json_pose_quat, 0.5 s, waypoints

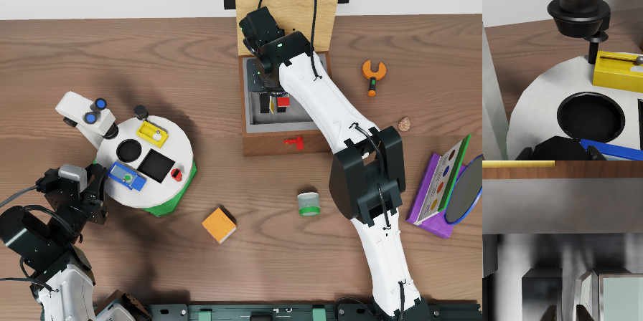R 508 -24 109, 38 2 -92, 4 -100 -1, 9. L 277 318 164, 93 -27 -26, -27 -96 0, 25. Camera 19 23 914, 35 2 -94, 0 -100 -2
{"right": {"position": [0.508, -0.024, 0.109], "rotation": [0.006, -0.981, -0.018, -0.195], "gripper": 0.009}, "left": {"position": [0.277, 0.318, 0.164], "rotation": [0.084, 0.785, -0.111, 0.603], "gripper": 0.025}}

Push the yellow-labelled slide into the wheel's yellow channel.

{"right": {"position": [0.510, -0.028, 0.101], "rotation": [0.003, -0.980, -0.024, -0.198], "gripper": 0.008}, "left": {"rotation": [0.083, 0.785, -0.110, 0.604], "gripper": 0.021}}
